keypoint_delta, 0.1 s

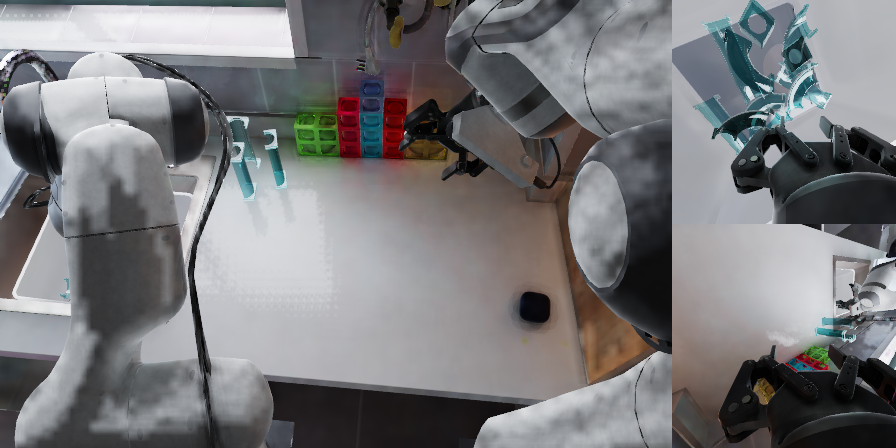R 100 717 569, -57 82 6, -78 -56 26, 88. L -561 1023 662, -25 97 6, -81 -24 53, 63. Camera 1117, -5 84 53, 100 6 0

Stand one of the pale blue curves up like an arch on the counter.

R500500500 L490506468486495495494501492
